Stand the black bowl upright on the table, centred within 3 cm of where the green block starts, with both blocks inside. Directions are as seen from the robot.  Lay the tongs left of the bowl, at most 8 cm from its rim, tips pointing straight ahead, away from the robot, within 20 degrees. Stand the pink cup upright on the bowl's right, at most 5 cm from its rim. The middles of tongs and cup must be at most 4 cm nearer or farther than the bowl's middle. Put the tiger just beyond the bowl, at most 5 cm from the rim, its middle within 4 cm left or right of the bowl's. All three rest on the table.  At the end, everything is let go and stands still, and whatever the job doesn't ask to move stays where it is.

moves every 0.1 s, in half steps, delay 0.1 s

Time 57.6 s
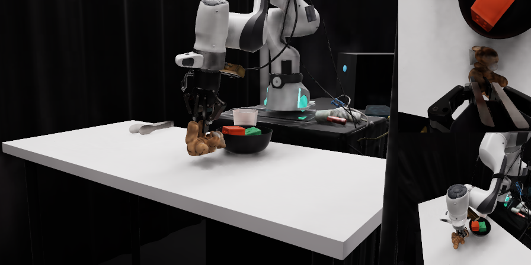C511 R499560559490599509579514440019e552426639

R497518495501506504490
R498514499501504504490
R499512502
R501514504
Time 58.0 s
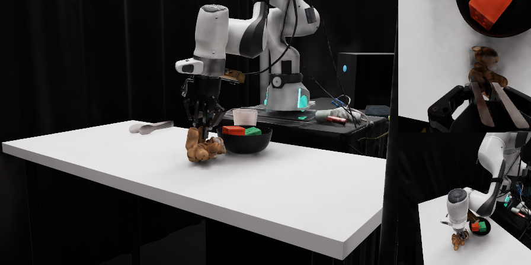C511 R499563559490599509579513440019e551428637

R500514506501504504490
R500510506501504504490
R500506506501504504490
R498502506501504504490
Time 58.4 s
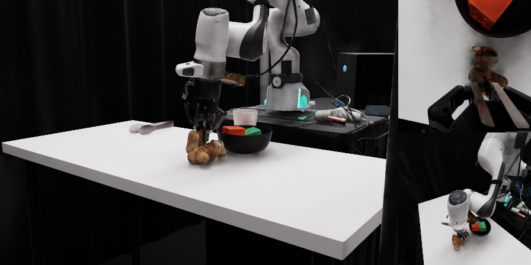C511 R500564559490599509579513440019e551429637

R498500506501504504490
R498498506501504504490
R498500506501504504490
R498500506
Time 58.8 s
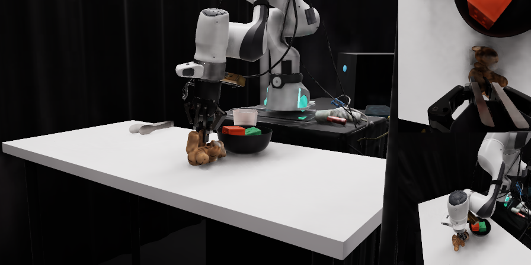C511 R500564559490599509578513439019e551429637

R498500506
R500498506
R500498506
R501498504
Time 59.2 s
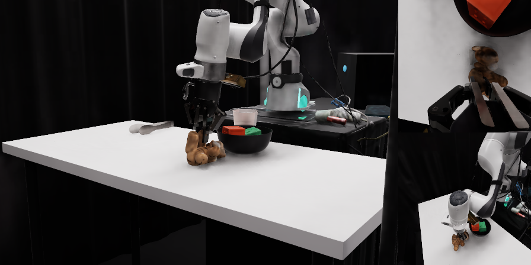C511 R499565559489599509577514438019e551429637

R501496504
R501496502
R501496502
R501496502500500500535
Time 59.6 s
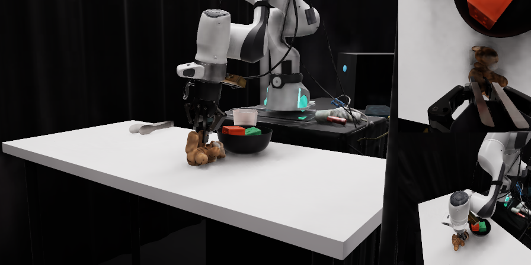C511 R499565559488599509577515438019e551429637

R501496502500500500535
R501496502500500500535
R502496501500500500525
R500496500500500500512
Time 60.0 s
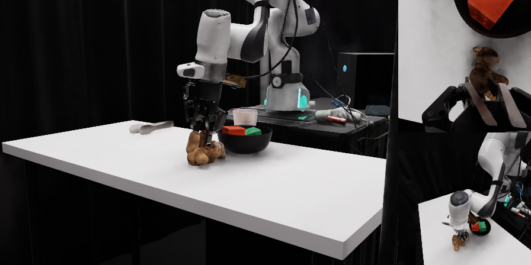C511 R500565560488599509577515438053e551429637

hold
hold
hold
hold
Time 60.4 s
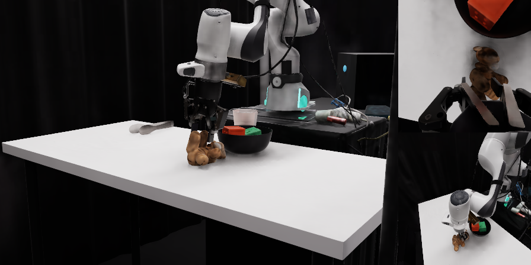C511 R499564559488599509577515438053e552427638

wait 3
R502474507
R506448514
R516438538501500498500
R529434565499500496500
R538440586500500494500
R534458572500500494500
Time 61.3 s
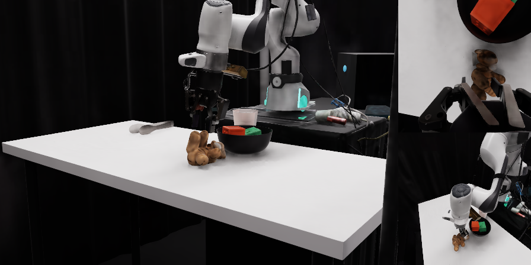C511 R502556565488599509577515438053e554421642

R535466574496500493493
R535474574492498491493
R537480583491498489494
R531484567491498489500
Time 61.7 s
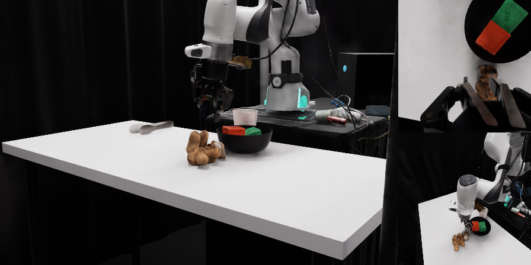C511 R506552576490599509577513437046e557413651

R535480568489498487496
R539478567489498487500
R545478575487498486500
R535480558489498488500
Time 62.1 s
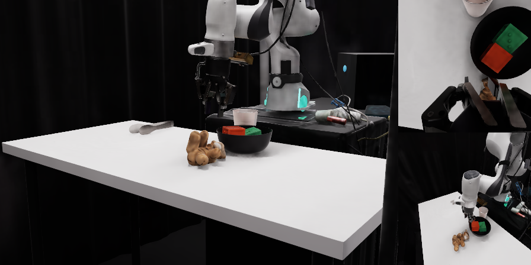C511 R510551587494600506577509437042e559408658

R536478562489498488500
R538476565489498488500
R542476572487496488500
R532478557488496490500
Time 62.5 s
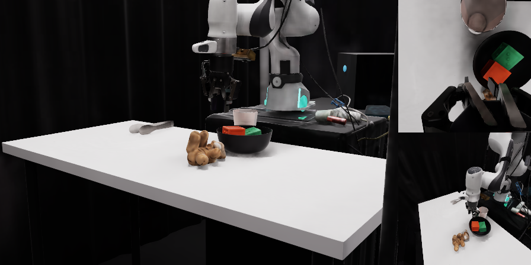C511 R516549598499600504577503437042e563403666

R532476561488498492500
R534474564488498492500
R537474573488498490500
R530476556490498493500
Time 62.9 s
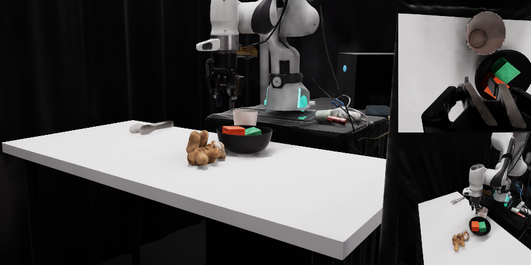C511 R521547608503600501577498437042e567400674

R527474558489498495500
R524476555487498494500
R522478554487498494500
R517480551489498495500
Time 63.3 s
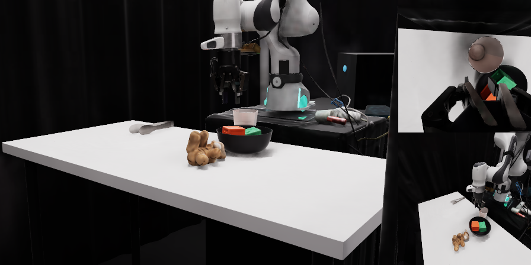C511 R526546618506600498577494437042e572397682

R511480541490498497500
R508484531490498497500
R504488522490500497500
R499492516492500500500
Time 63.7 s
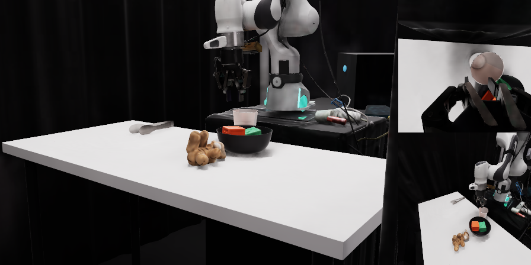C511 R529545624508600497577492437042e575396688

R497492512492500500500
R497494512492498500500
R495494511492498500500
R495492511492498500500
